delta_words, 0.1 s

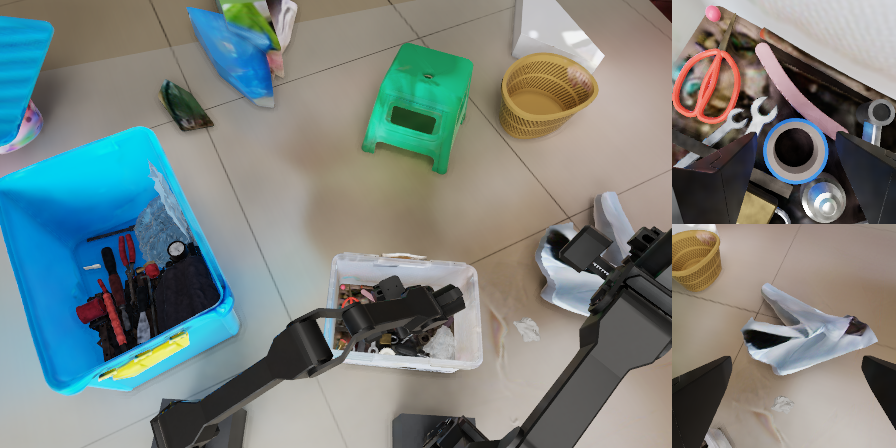R 452 632 262, 55 65 52, 68 0 -73, 86. L 132 1026 323, -17 91 37, 91 0 41, 54. Camera 1071, 1 88 48, 100 -1 0

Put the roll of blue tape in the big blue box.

R right 0 tipaway 0 L right 2 down 15 near 3 tipaway 0 close 1
